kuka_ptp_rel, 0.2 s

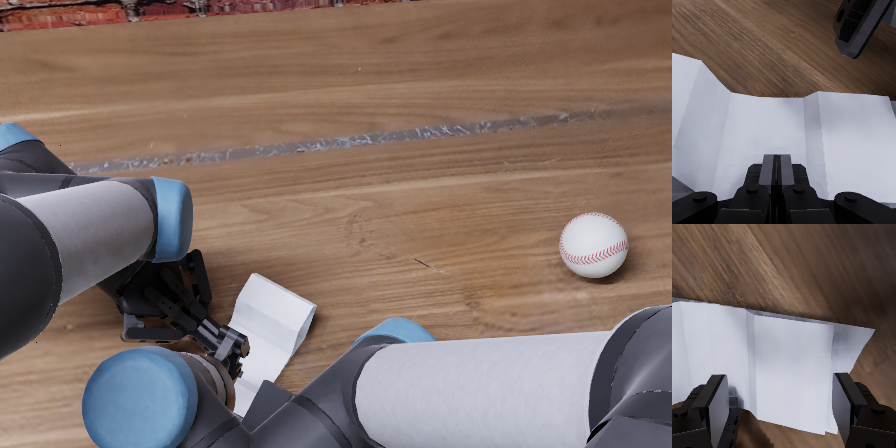R joints -146 -71 127 -163 -110 159, 403 89 62, 42 -12 -90, -71 58 -41, 50. L joints -192 -51 99 -103 -138 134, 492 92 23, -54 -65 -54, -77 64 0, 1. Camera 9 32 888, 57 -9 -81, -16 -99 0

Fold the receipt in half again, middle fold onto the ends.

R: PTP_REL {A1 -7.16, A2 -3.12, A3 -2.05, A4 7.09, A5 8.83, A6 -4.80}
R: GRIP(50.4)
L: GRIP(0.0)
